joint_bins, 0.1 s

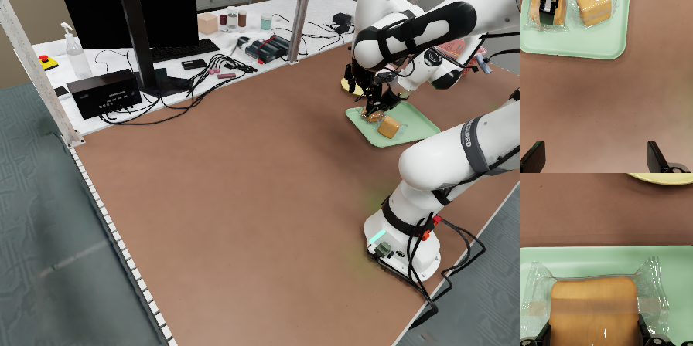R joints 25 55 43 -92 -70 120 120, 397 41 32, 35 -12 -93, -33 -95 0, 69. L joints -16 -28 -3 -155 -24 127 100, 338 351 253, -7 -30 -95, -97 25 0, 89. Camera -44 1165 767, 47 -48 -75, -63 -77 10

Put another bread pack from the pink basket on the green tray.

128 128 128 128 128 128 128 199 128 128 128 128 128 128 128 255
